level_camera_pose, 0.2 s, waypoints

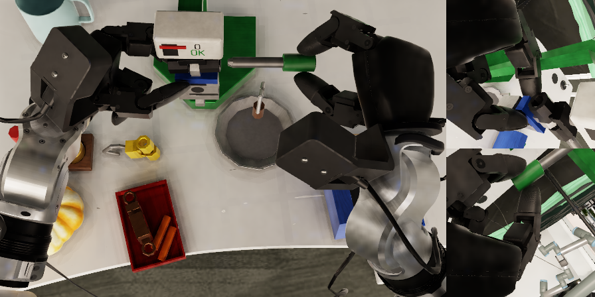R 84 492 270, -60 61 52, 6 -61 79, 16, tips 4 72 129, 2 96 125, -44 44 62. L -42 526 274, 95 30 -3, -3 -2 -100, 17, tips 17 -70 128, 17 -90 131, -33 -36 59. Camera 777, 0 94 35, 100 0 0
R521623318440561552506439579016t500500500i500500500m500500500 L490631319595530497497498400017t500500500i500500500m500500500

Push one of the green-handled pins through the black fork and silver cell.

R520623318440561552506439579000 L489630319594533497498499400000
